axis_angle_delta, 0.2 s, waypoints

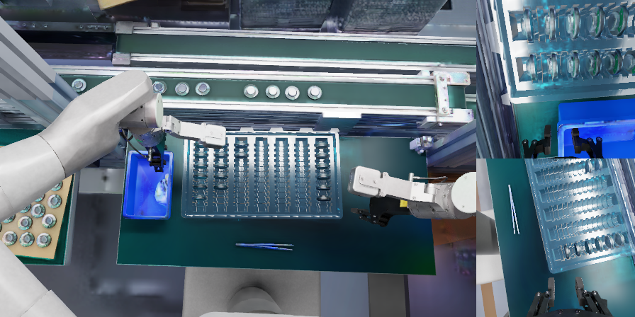R 292 -187 150, 8 46 -88, 98 -17 0, 28. L 402 235 45, -6 0 -100, -100 -1 6, 28. Camera 183 53 961, 23 1 -97, 3 -100 0

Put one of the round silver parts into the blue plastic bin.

right position: 0.0 0.0 0.0; rotation: -0.88 0.44 -0.18 0.1; gripper: 3.0
left position: 0.1 0.1 0.0; rotation: 0.41 -0.70 0.59 0.1; gripper: 2.8
